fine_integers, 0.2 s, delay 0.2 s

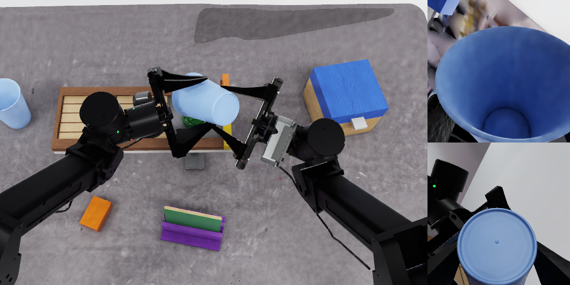R 366 -71 280, 38 90 20, 77 -43 46, 65. L 385 -46 263, 24 -97 9, 54 21 82, 87. Camera -13 -14 928, 43 -6 -90, -6 -100 4
36603,-7069,28046,-11585,-12704,-19797,6537,38472,-4621,26341,13553,6139,-3002,8707

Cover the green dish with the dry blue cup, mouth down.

36488,-7486,27858,-11856,-12759,-19658,4992,38244,-3746,26141,13530,6213,-2954,8752
